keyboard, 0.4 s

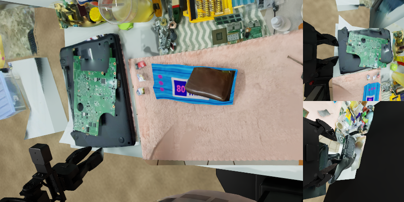R 255 598 72, -34 57 75, 91 0 41, 92. L -675 803 -289, -2 95 32, 100 0 6, 41. Camera 849, -50 85 -13, 86 51 0

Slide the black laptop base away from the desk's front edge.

L> a4 r5 w7 k5 e3 x40
